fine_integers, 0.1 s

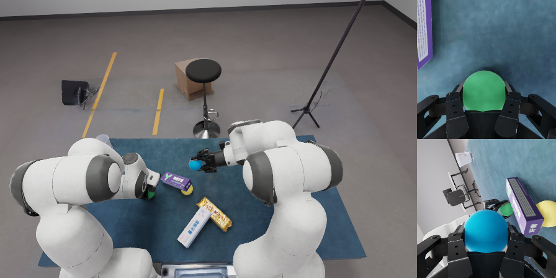R 451 9 189, 0 94 -33, -34 -31 -89, 48. L 385 264 30, 0 1 -100, -97 23 0, 49. Camera -90 -65 1069, 62 1 -79, -2 -100 -3
45107,874,18895,-18846,3307,2395,4799,38491,26438,2968,-19406,24638,96,4920

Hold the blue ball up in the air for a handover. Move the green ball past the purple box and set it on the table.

44802,848,19187,-18946,3260,2425,759,38385,26738,2902,-19259,24810,68,905
